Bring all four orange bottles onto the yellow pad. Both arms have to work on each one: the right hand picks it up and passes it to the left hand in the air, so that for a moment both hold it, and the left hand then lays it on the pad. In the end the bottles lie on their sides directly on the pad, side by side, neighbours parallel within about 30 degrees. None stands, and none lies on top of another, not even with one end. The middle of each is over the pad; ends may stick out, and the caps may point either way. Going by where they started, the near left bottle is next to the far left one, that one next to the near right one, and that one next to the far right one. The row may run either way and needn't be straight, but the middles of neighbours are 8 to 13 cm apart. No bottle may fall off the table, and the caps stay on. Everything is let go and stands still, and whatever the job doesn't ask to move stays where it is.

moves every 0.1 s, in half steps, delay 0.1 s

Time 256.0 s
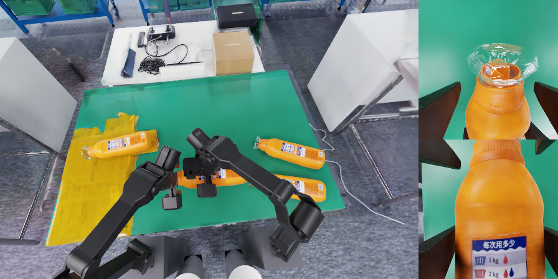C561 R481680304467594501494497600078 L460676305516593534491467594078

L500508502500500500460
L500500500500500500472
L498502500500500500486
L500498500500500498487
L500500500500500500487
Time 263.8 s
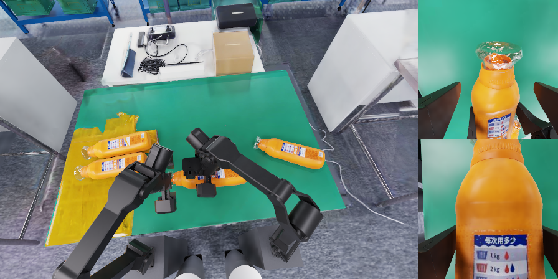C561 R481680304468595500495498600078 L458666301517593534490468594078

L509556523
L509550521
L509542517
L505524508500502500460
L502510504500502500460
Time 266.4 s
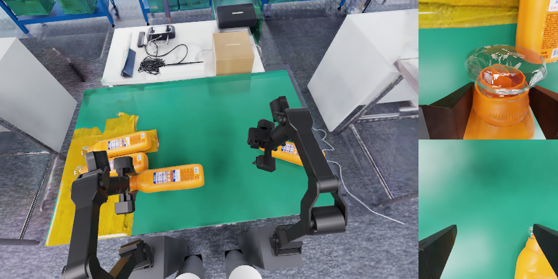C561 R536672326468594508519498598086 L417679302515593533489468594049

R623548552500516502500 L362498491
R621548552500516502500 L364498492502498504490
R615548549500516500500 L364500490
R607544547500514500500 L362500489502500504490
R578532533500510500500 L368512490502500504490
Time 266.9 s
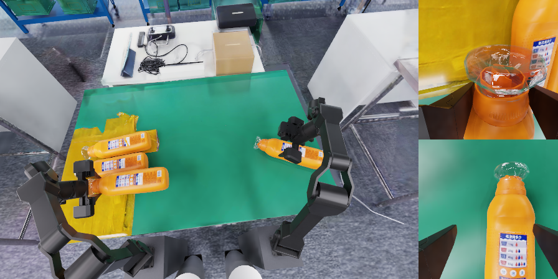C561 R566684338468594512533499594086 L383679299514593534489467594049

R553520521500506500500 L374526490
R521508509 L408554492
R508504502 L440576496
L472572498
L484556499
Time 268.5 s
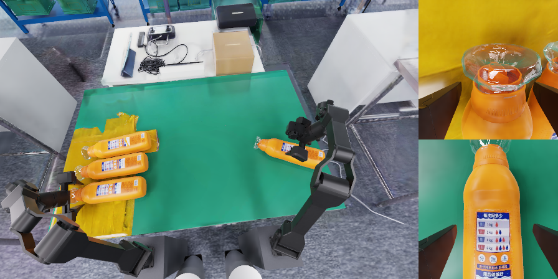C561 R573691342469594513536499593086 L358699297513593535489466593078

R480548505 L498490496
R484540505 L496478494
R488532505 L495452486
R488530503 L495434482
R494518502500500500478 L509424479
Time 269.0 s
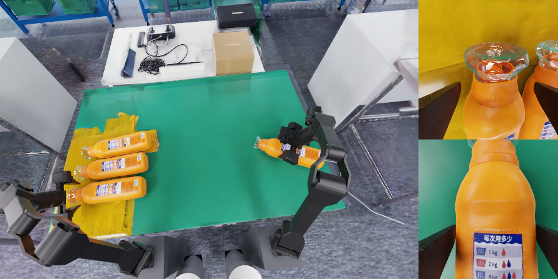C561 R569701343469594513536499593086 L358692295513593535488466593078

R496508498498500500478 L523422479
R498502500500500500484 L551440489
R498502500500500500486 L576458499500500498500
R494484498500500500486 L600476506
R488466495500500500487 L608482507498500498500
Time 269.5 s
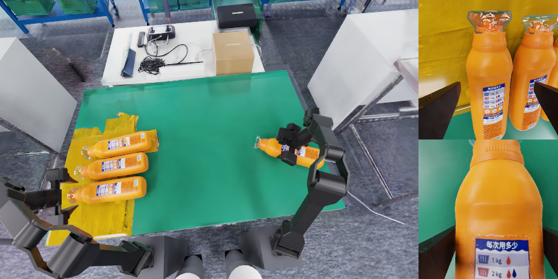C561 R568702343469594513536499593078 L369677292514593535489466593078

R461440482 L610486507498502498500
R438422470 L608486507
R403440456498490502490 L608486507500500496500
R383462447500480500490 L610484509
R371480440500478500490 L610484509498500498500
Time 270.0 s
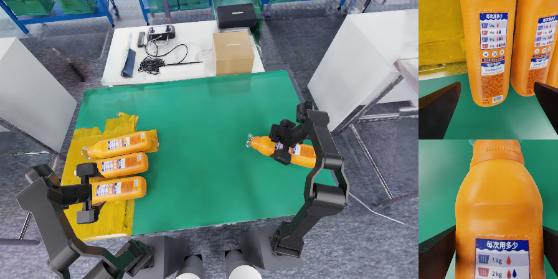C561 R554688337469594512532499595078 L397672295516592535489467594078

R371484440500480500490 L610486509498502498500
R371488440498482500490 L610486507
R371488440500482500490 L610486507500500498500
R371486440500484500490 L610484509500500498500
R371484442500482500490 L608484507
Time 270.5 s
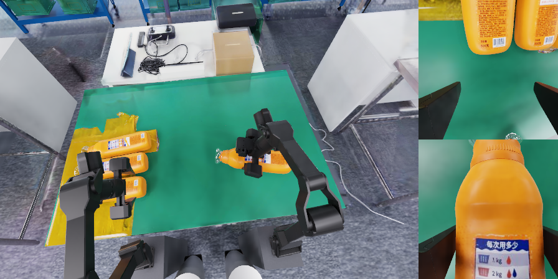C561 R525685324468594507516498599078 L422669297517593534490468594078

R371486440500482500490 L610486507498500498500
R371486442500482500490 L608484509
R379488444500484500490 L594486508500500498500
R387488449500486500490 L582488507
R418490463500490500490 L556492505
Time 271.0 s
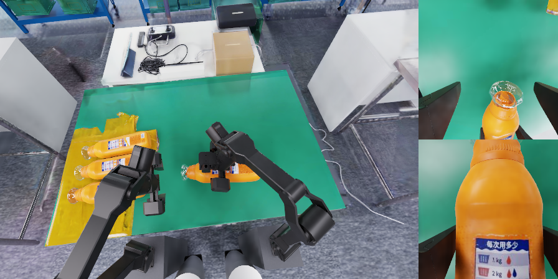C561 R491681308467594502499498600078 L451665299517593533490468594078

R443492474500492500490 L538492506500500498500
R477498491 L516496503
R494500498 L506498500
hold
hold
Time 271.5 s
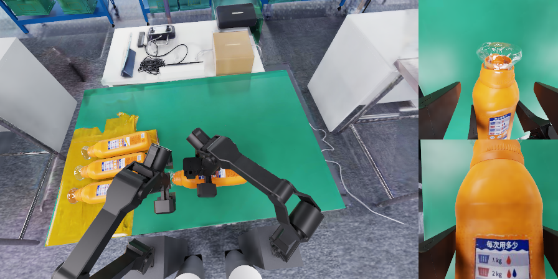C561 R481680304467594500495498600078 L457664300518593533490468594078

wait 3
L503518508500502502500
L509536519500504504500
L511554523500506504500
L512558525
L509554521
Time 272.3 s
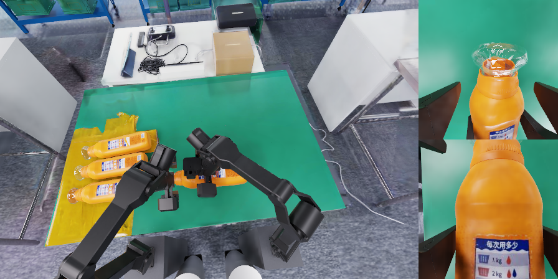C561 R481680304467594500495498600078 L459672304517593533493468594078

L507544516
L503526508500500502460
L502512502500500502460
L500500500500500500472
L500500500500500500485
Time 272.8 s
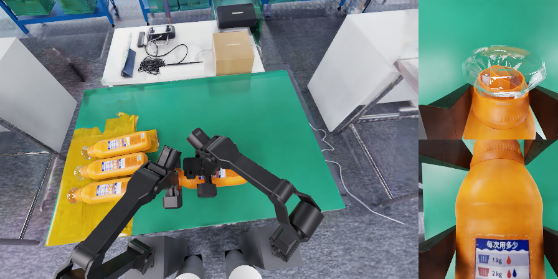C561 R481680304467595500495498600078 L460679306517593533494468594050

L500500500500500500486
L500500500500500500486
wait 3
R498500500500500500514
R500498500500500500509
R506480500502500500507
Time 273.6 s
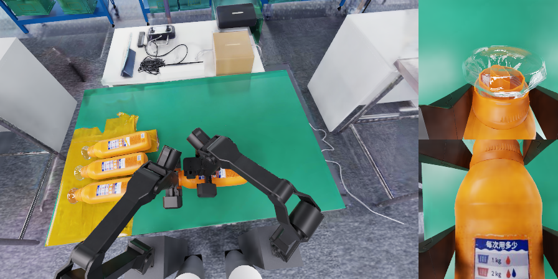C561 R481680304467595500495498600083 L460679306517593533494468594049

R514466501
R528438502
R542416503
R574430501 L482500493
R598458500 L465500488
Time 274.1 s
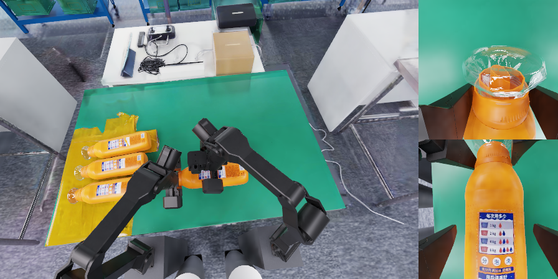C561 R488667304467595501495497600086 L460679306517593533493468594049

R614480499 L427500475500500502490
R616486497 L400500466
R586494497 L380500461500500502490
R556496497 L372500456500500504490
R526498498 L367500454
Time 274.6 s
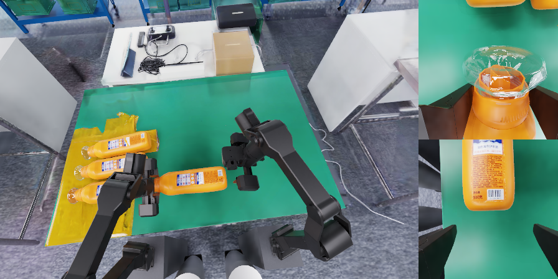C561 R513662305467594501495498600086 L437679299516593533492468595049

R510498499 L367500454
L371500454502500502490
L368498458
L366498458
L366498456502500502490
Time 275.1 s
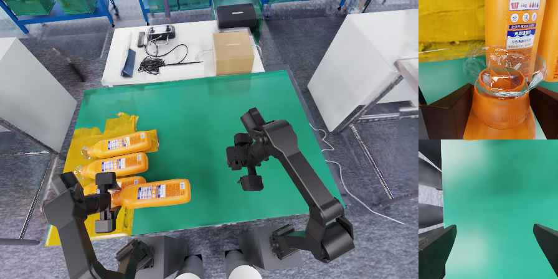C561 R515662304467594500495498600086 L404679287515593533492468594049

L366498456
L366500456500498504490
L370512456
L374522460502500504490
L408552468
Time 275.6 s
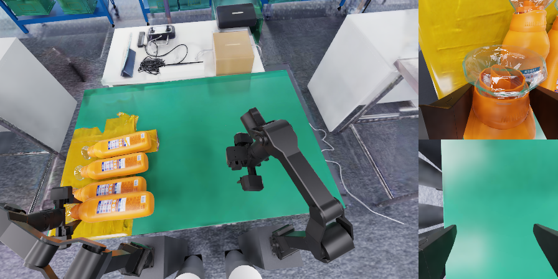C561 R515662304467594500495498600086 L372680276514593534491467594049

L439574478
L471574490
L482558495
L492542498
L498534500
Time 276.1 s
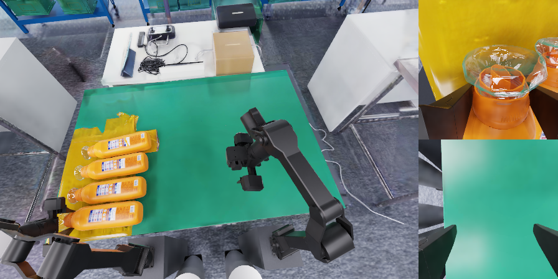C561 R515662304467594500495498600086 L360696272513593535492466594049

L500518500
L502506500
hold
hold
hold
L502498502500500500529
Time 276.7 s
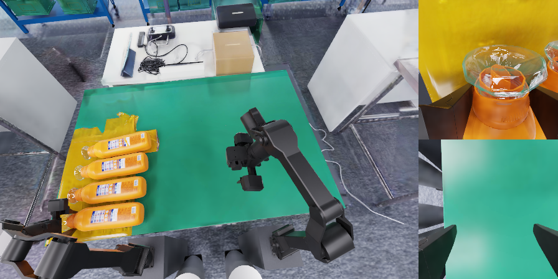C561 R515662304467594500495498600086 L360699272513593535492466594049

L502498500500500498529
L500500500500500498523
hold
L498488496
L495474490
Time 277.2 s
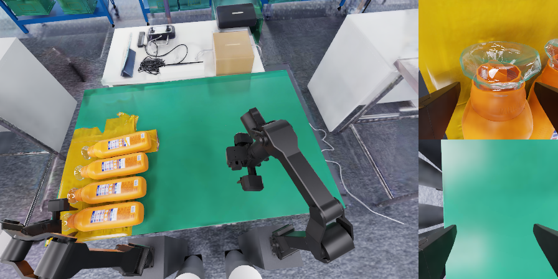C561 R515662304467594500495498600086 L360698272514593535492466594079

L491448479
L490426471
L490416467
L492416465
L492436473
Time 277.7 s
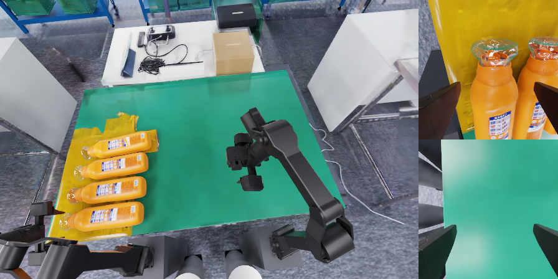C561 R515662304467594500495498600086 L358683266515592536491465593078

L495458484
L498484492
L498494496
hold
hold
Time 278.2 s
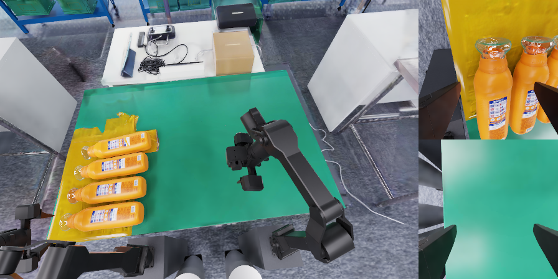C561 R515662304467594500495498600086 L357675263515592536491465593078

hold
hold
hold
hold
hold
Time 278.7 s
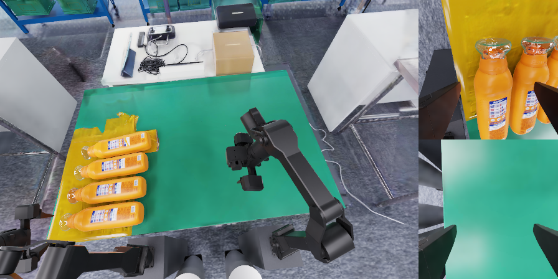C561 R515662304467594500495498600086 L357675263515592536491465593078

hold
hold
hold
hold
hold
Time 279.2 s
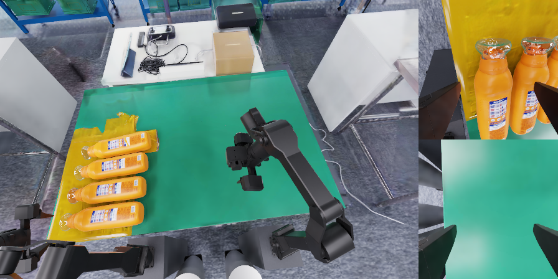C561 R515662304467594500495498600086 L357675263515592535491465593078

hold
hold
hold
hold
hold
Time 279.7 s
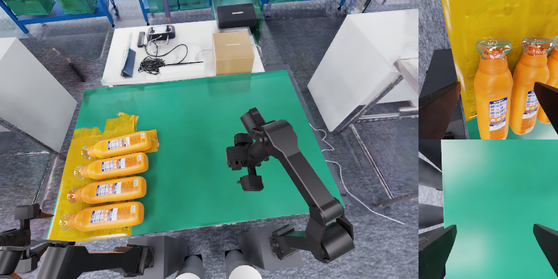C561 R515662304467594500495498600086 L357675263515592535491465593078

done
